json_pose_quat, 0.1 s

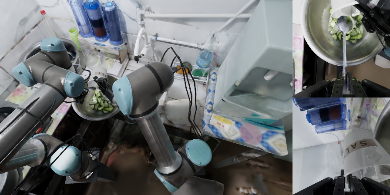R 422 204 225, 70 71 6, -7 15 -99, 9. L 275 265 240, -22 -2 -98, -21 -98 6, 12. Camera -131 -43 930, 51 -4 -86, -6 -100 1
{"right": {"position": [0.422, 0.204, 0.225], "rotation": [0.693, -0.612, 0.310, -0.223], "gripper": 0.009}, "left": {"position": [0.275, 0.265, 0.240], "rotation": [0.020, 0.988, -0.110, -0.110], "gripper": 0.012}}

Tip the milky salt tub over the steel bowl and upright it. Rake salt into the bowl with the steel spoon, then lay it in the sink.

{"right": {"gripper": 0.000}, "left": {"position": [0.324, 0.258, 0.268], "rotation": [0.029, 0.968, -0.134, -0.213], "gripper": 0.000}}
